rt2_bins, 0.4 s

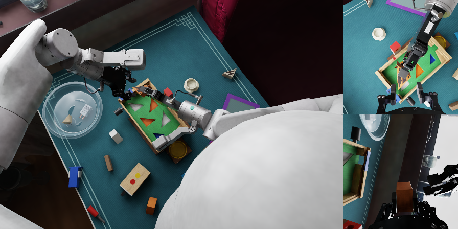R 393 -14 205, 85 45 -27, 17 27 95, 27. L 415 24 251, -25 -43 -87, -86 50 -1, 38. Camera 124 56 916, 22 -14 -97, -52 -86 0

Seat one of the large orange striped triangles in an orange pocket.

0 127 128 128 128 128 128 198 127 121 118 127 129 127 116
